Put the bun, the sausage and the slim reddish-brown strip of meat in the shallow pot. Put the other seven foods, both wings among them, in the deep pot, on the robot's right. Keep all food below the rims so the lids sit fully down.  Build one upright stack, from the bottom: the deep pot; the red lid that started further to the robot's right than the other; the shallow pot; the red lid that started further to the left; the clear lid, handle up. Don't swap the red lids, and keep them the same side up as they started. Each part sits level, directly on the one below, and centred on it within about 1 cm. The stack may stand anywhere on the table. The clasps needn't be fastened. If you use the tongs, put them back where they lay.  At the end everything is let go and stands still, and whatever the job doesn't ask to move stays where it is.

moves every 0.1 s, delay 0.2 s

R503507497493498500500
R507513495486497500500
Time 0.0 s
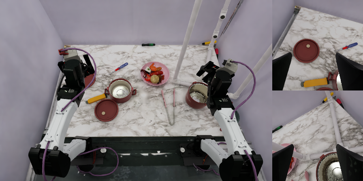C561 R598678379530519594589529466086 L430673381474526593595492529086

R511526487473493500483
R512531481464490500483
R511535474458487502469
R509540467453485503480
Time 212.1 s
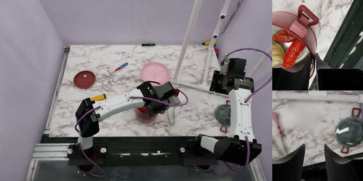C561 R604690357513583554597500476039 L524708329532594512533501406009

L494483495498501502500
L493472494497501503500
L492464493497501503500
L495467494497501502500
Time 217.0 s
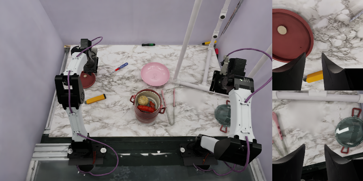C561 R604690357513583554597500476039 L434726404502594534600500497031

L496503499
L497499501
L497498502
L498498500
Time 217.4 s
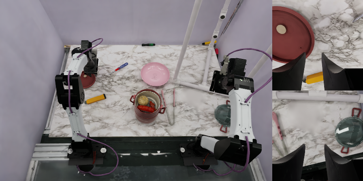C561 R604690357513583554597500476039 L433728403500594533600501498031

L499498499
L499498499
L499498499
L500498499
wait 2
L501498500
L500498500
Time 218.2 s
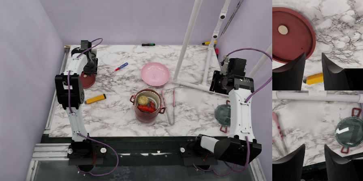C561 R604690357513583554597500476039 L432728403499594534600501499031

L500498500
L500506502
L499515503
L499524505
L499531507501500499500
L499531508
L500530507
L501527504
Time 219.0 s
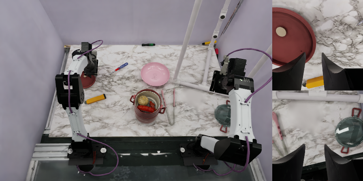C561 R604690357513583554597500476039 L432732403499594535600501500031

L501523503499501500500
L501518502
L501514503
L501512502
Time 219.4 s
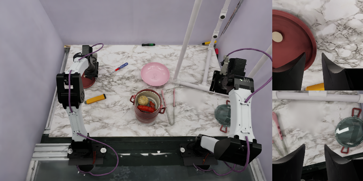C561 R604690357513583554597500476039 L432737404499594535600501500031

L501512501
L502512501
L502512501
L501511500
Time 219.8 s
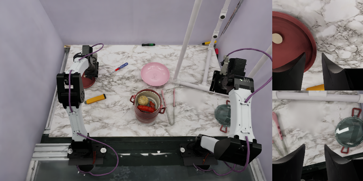C561 R604690357513583554597500476039 L432738404499594535600501500031

L501507500
hold
L501498501
hold
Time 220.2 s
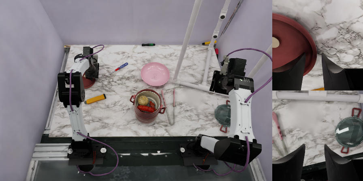C561 R604690357513583554597500476039 L432741404499594533600501500031

hold
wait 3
L501499500500500500468
L501499500500500500468
L501499500500500500480
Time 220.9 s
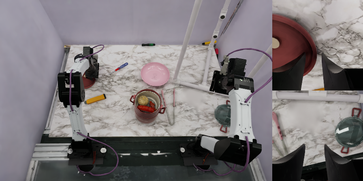C561 R604690357513583554597500476039 L432741404499594534600501500031

L501499498500500500493
L501499498500500499493
L501499498500500500493
hold
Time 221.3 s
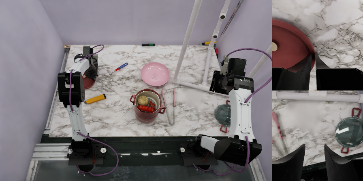C561 R604690357513583554597500476039 L432741405499594534600501499008

L501500498
hold
hold
hold
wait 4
